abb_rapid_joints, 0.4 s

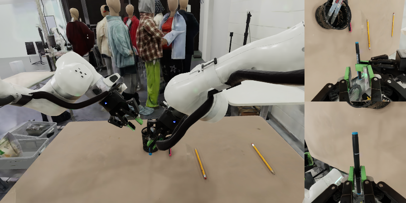R joints 93 -17 -54 -141 27 151 17, 394 -27 145, 1 57 -82, 0 -82 -57, 10. L joints -25 -9 -6 -130 -47 133 -2, 431 31 208, 0 -62 -78, 0 -78 62, 31. Camera -148 -82 579, 90 7 -43, 5 -100 -7
T_ROB_R: MoveAbsJ [92.7,-17.3,-54.1,-141.3,26.8,151.4,17.3], vmax, fine, tool0;
T_ROB_R: g_MoveTo 9.6;
T_ROB_L: MoveAbsJ [-25.4,-9.5,-6.0,-130.4,-46.8,132.7,-2.1], vmax, fine, tool0;
T_ROB_L: g_MoveTo 30.9;

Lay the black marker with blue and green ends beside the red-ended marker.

T_ROB_R: MoveAbsJ [85.4,-14.1,-51.8,-140.1,17.3,145.8,21.5], vmax, fine, tool0;
T_ROB_R: g_MoveTo 0.1;
T_ROB_L: MoveAbsJ [-24.5,-11.6,-5.1,-129.7,-44.9,129.3,-3.5], vmax, fine, tool0;
T_ROB_L: g_MoveTo 30.5;
